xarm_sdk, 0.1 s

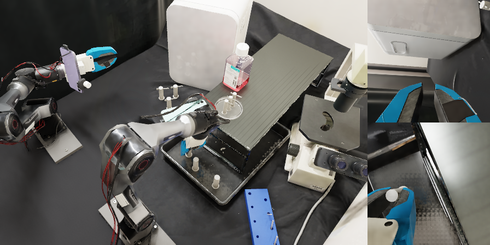R 295 -185 46, 15 30 -94, 89 -46 0, 17. L 318 242 213, 98 -15 -17, -18 -12 -98, 13. Camera -108 -562 904, 44 44 -79, 71 -71 0
right.set_servo_cartesian([294.6, -185.4, 45.7, 180.0, -19.6, 62.9])
right.set_gripper_position(105)
left.set_servo_cartesian([318.0, 241.6, 213.4, -99.7, -8.4, -97.1])
left.set_gripper_position(80)

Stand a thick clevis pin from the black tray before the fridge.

right.set_servo_cartesian([298.3, -168.8, 78.3, 178.8, -19.5, 61.6])
right.set_gripper_position(0)
left.set_gripper_position(83)
